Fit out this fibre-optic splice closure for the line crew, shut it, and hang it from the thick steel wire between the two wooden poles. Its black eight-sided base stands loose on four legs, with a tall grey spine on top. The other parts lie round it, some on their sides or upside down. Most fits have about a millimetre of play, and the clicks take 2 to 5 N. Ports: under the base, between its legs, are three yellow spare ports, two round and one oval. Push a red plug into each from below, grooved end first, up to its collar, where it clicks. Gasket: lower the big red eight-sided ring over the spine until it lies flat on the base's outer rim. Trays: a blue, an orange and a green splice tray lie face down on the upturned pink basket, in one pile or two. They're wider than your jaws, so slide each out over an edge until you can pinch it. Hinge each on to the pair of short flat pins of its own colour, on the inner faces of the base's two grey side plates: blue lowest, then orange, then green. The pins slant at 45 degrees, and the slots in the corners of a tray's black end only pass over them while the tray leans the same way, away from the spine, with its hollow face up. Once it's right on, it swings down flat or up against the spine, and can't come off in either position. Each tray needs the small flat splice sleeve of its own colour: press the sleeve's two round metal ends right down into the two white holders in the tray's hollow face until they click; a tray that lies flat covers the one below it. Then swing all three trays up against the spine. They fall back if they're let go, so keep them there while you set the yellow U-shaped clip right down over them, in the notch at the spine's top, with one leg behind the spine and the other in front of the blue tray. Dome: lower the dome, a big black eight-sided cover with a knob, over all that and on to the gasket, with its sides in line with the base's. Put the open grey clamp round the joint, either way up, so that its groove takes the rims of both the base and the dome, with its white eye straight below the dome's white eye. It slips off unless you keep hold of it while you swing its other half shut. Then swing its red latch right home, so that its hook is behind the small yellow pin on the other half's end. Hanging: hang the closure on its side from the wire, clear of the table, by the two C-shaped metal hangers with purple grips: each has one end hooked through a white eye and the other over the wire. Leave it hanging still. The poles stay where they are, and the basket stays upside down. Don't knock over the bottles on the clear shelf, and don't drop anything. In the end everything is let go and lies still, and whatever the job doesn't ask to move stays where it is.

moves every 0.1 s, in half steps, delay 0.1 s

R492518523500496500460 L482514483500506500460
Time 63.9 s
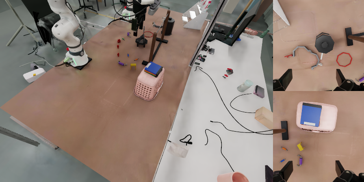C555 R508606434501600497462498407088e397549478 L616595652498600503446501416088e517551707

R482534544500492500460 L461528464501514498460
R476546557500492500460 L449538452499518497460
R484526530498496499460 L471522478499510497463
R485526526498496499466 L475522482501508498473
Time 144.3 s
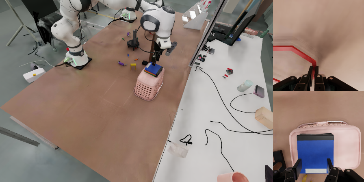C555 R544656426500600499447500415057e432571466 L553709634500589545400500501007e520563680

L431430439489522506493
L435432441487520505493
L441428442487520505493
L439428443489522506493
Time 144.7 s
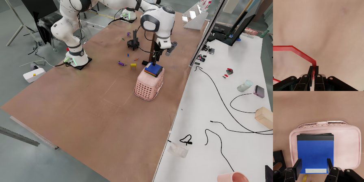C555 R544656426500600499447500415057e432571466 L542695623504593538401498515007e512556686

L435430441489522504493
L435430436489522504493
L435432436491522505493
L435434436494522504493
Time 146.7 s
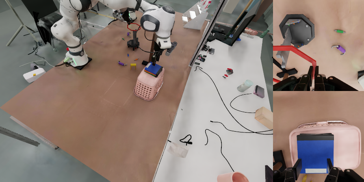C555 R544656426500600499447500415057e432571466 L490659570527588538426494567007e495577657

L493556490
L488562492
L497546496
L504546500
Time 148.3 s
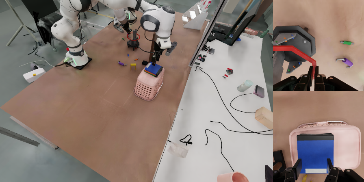C555 R544656426500600499447500415057e432571466 L490683569527588539427493568007e496585652

hold
hold
L499522497
L500544496501502498493
L502558496
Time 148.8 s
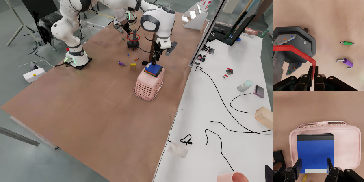C555 R544656426500600499447500415057e432571466 L490684568527588539427493568007e496585651

L499548497
L501530498
L501514498
L500518500
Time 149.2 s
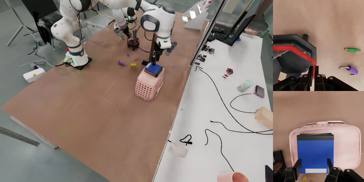C555 R544656426500600499447500415057e432571466 L490694568528588539427493568007e496590649

L500518500
L501520498
L501518498
L501512498
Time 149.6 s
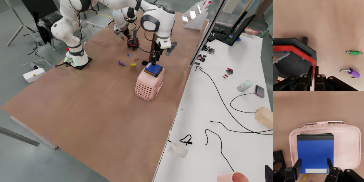C555 R544656426500600499447500415057e432571466 L490698568528588539427493568007e496591648

L500512500
L500514500
L500514500
L501508498500500500514
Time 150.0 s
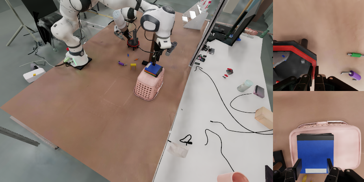C555 R544656426500600499447500415057e432571466 L490701568528588539427493568007e496592647

L499500497500500500507
L501500498500500500506
L500502500
hold
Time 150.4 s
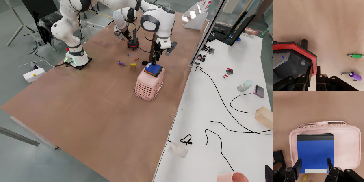C555 R544656426500600499447500415057e432572466 L490701568528588539427493568014e496592647

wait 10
R525512485 L499488502
R547524471 L496476503
R554532465 L496468503
R550530468 L496460505
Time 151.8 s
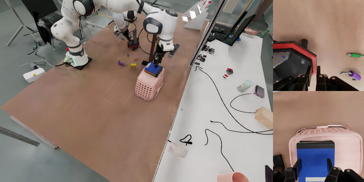C555 R549659423500600499447500415057e437579464 L490699568528588539427493568014e496592648

R549524470 L497460507
R540522475500502500500 L497466507
R523536484 L485456517
R508538497 L471450529
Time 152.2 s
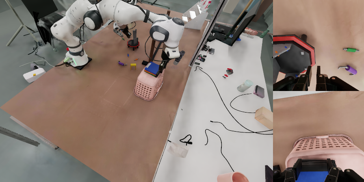C555 R558666417500600499446500416057e445594460 L489693569528588539427493568014e495588649

R485524513500496500500 L477460525
R470514521 L493480510
R459498527500494500500 L505502503
R462496524 L503500499
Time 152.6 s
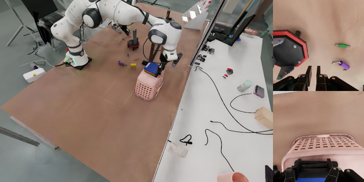C555 R555670419500600499448500415057e444590461 L485688572528587539427493568014e494583652

R475504517 L499492497
R485506508499498497500 L498490499
R488500507 L501494503
R485500508500498500500
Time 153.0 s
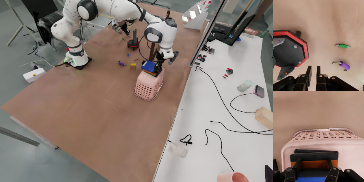C555 R551670422501600499449500414057e439581463 L485687572528588539427493568014e495584652

R484500510
R487500509500496500500
R487500509
R485500508
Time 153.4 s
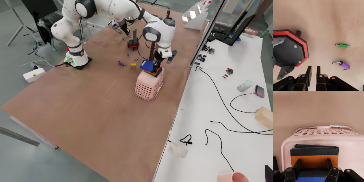C555 R548670424500600500451500413057e437579464 L485687572528588539427493568014e495583652

R490500507
R494500504
hold
hold
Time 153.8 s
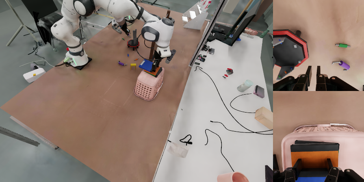C555 R547670425501600500451500413057e436577464 L485687572528588539427493568014e495583652

hold
hold
hold
hold
hold
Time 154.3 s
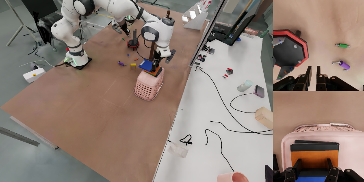C555 R546670425501600499451500413057e435576465 L485687572528588539427493568014e495583652

hold
R502470496
R503442493498498499500
R477424483485490500473
R447434475471484500473
R429450478463482498477
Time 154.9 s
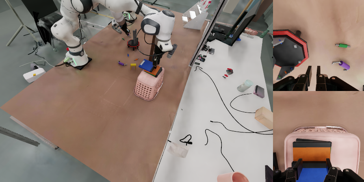C555 R544659422501600492455493411048e431571466 L485687572528588539427493568014e495583652

R431452479464482496487
R433452473467482496500
R434452471467482496500
R435454474466482497500
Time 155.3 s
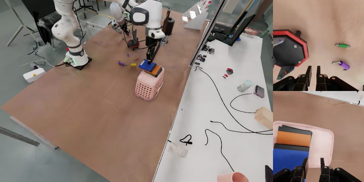C555 R530647417506594468468471410030e415557474 L485687572528588539427493568014e495583652

R436456477466482497500
R446464484466482497500
R449470487465482495500
R459482498465482495500
